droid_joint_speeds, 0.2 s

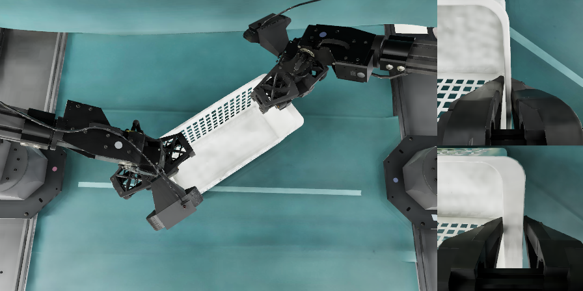R joints -25 6 19 4 62 29, 149 -118 117, -3 9 -100, 56 -82 -9, 17. L joints -5 0 28 4 58 49, -11 121 108, 4 -7 -100, -57 82 -8, 2. Camera -160 3 805, 29 1 -96, 2 -100 -1

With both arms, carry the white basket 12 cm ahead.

[-0.02, 0.01, -0.01, 0.04, 0.00, -0.02, 0.33, 0.01, 0.00, 0.00, 0.00, -0.02, 0.06, 0.52]
